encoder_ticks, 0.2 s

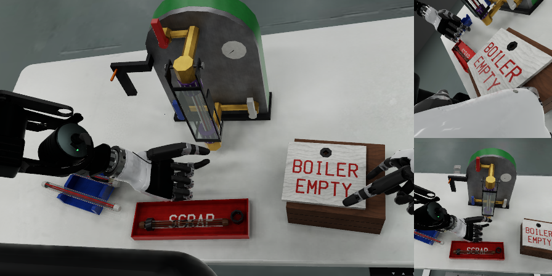R joints 103 -73 -47 110 -16 5 -19, 304 -283 103, 9 86 -50, 67 -42 -61, 86, tips -42 99 192, -35 201 198, -49 122 152, -69 128 142, -89 134 133. L joints -94 18 33 -95 -87 10 -2, 368 -22 97, 49 -86 -14, 9 20 -98, 33, tips 37 94 198, 40 161 210, 44 111 154, 66 116 149, 87 119 142. Camera 6 -209 714, 53 25 -81, 13 -97 -22
3215,1217,1516,3297,1863,2100,1829,86,-42,99,192,-35,201,198,-49,122,152,-69,128,142,-89,134,133,976,2253,2429,966,1063,2163,2023,33,37,94,198,40,161,210,44,111,154,66,116,149,87,119,142

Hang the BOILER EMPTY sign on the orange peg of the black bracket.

3216,1223,1519,3303,1868,2094,1826,90,-42,99,192,-36,200,198,-49,122,151,-69,128,142,-89,134,133,991,2229,2420,1001,1062,2155,2050,30,37,94,198,40,161,210,44,111,154,66,116,149,87,119,142
